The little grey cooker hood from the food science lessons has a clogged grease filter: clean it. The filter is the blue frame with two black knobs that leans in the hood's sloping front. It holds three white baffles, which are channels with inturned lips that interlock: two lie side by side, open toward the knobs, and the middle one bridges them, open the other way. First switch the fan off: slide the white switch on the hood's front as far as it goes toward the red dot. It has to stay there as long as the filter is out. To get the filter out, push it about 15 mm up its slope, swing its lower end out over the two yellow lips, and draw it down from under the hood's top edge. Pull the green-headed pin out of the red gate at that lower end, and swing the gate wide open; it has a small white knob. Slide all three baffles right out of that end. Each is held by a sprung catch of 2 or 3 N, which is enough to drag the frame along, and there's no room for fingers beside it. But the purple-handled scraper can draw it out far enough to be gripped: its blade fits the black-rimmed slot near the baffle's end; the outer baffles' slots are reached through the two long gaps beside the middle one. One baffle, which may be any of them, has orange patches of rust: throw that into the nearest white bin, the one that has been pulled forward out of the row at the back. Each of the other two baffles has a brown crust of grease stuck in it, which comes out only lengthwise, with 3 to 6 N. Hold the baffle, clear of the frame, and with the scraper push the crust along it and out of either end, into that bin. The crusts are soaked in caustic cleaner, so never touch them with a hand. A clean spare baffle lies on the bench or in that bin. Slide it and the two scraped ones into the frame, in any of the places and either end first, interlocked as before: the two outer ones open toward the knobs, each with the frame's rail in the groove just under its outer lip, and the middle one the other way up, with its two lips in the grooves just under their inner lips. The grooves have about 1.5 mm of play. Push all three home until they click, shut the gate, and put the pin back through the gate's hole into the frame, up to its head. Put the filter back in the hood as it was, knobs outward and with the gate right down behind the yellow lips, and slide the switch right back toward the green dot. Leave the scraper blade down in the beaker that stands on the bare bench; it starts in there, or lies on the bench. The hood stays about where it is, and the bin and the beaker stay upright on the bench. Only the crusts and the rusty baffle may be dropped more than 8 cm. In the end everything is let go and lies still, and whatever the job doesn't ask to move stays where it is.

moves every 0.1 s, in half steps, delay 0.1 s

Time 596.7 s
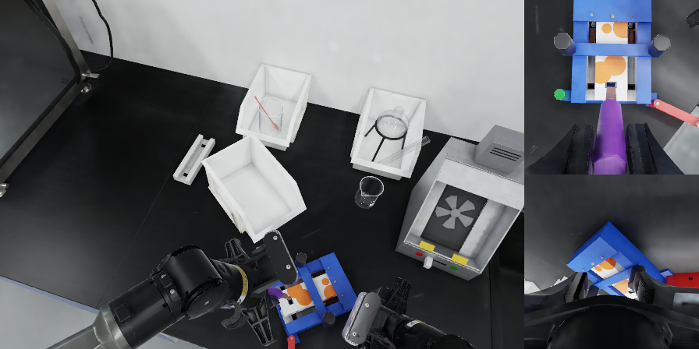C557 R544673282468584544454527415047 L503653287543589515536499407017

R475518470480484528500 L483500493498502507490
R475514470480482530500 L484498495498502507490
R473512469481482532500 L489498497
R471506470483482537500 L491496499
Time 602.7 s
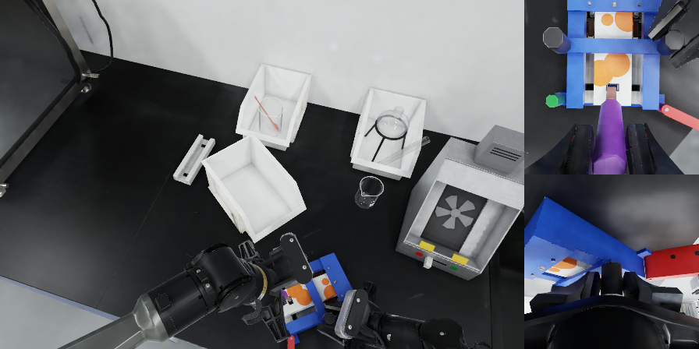C557 R530684282436571530458500409022 L506662288535593513536499407017

hold
L499500498501502502490
L499502496
L499508498
L499514498
L500516500
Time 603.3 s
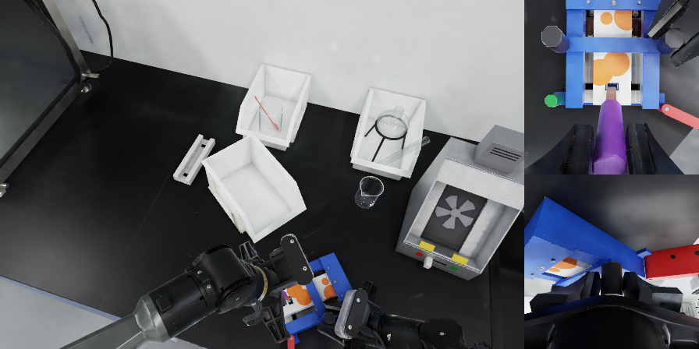C557 R530684282436571530458500409022 L506663288534593513535500406017

L500518500
L500512500
L500508500
L487504494
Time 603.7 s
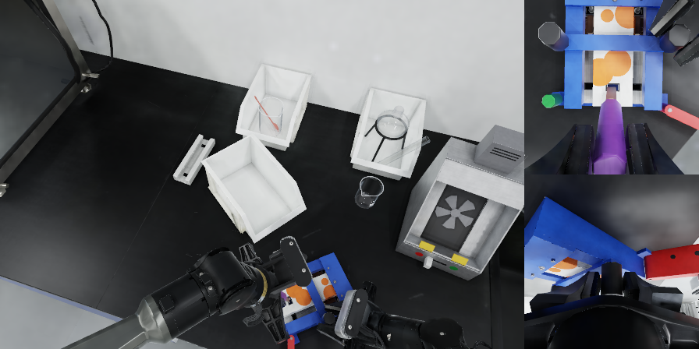C557 R530684282436571530458500409022 L506665288535593513536500407017

L478504490
L473502488
L475502487
L475502487
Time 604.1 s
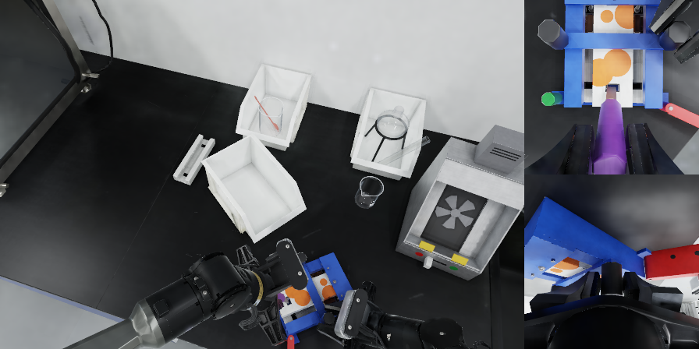C557 R530684282436571530458500409022 L505665288536592514535501406017

L475504489
L473502490
L474502492
L474502492
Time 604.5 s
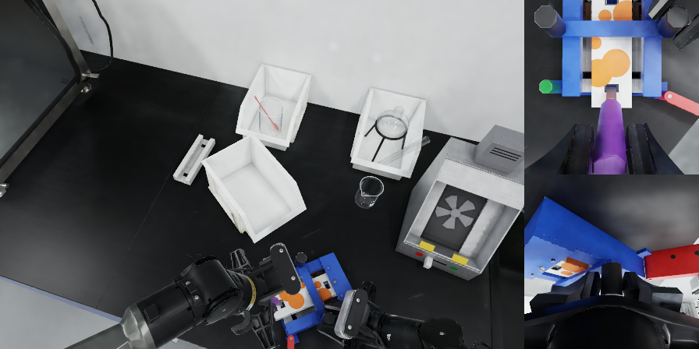C557 R530684282436571530458500409022 L502665286535593514535501406017

L479502492
L485502494
L492500496
L495498497
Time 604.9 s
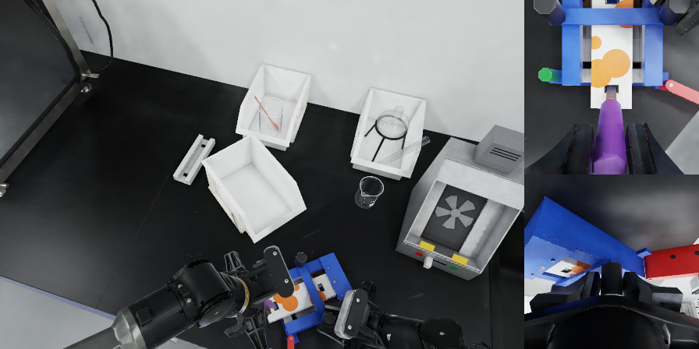C557 R530684282436571530458500409022 L499666285534593514535501406017

L495496497
L495496497
L497498499
hold
hold
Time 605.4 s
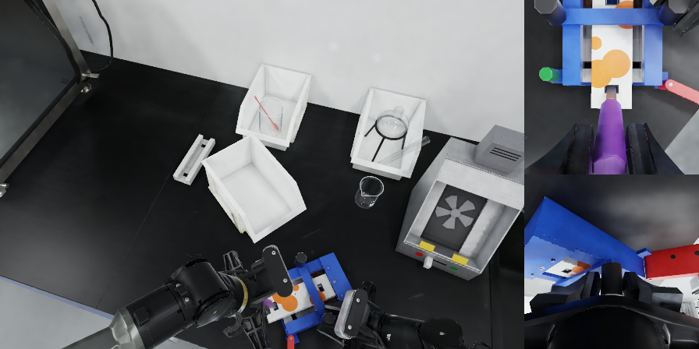C557 R530684282436571530458500409022 L499666285535593513535501406017

hold
hold
hold
L488514496493498517490
L479528492487498532490
